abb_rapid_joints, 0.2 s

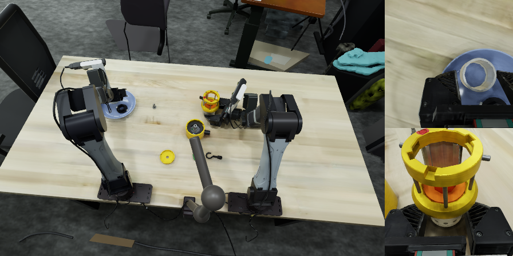R joints 4 121 49 32 -58 -36, 409 -55 26, 34 88 -34, 93 -36 0, 56. L joints 22 105 57 -2 3 4, 437 415 43, 62 20 -76, 30 -95 0, 67. Camera -170 -8 846, 50 3 -87, 9 -100 2
T_ROB_R: MoveAbsJ [4.3,121.1,49.1,31.7,-57.8,-35.6], vmax, fine, tool0;
T_ROB_R: g_MoveTo 55.9;
T_ROB_L: MoveAbsJ [22.0,104.6,57.4,-2.1,3.3,3.8], vmax, fine, tool0;
T_ROB_L: g_MoveTo 67.0;

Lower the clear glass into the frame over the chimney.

T_ROB_R: g_MoveTo 14.9;
T_ROB_L: MoveAbsJ [22.0,104.6,57.2,-2.0,3.3,3.8], vmax, fine, tool0;
T_ROB_L: g_MoveTo 56.3;
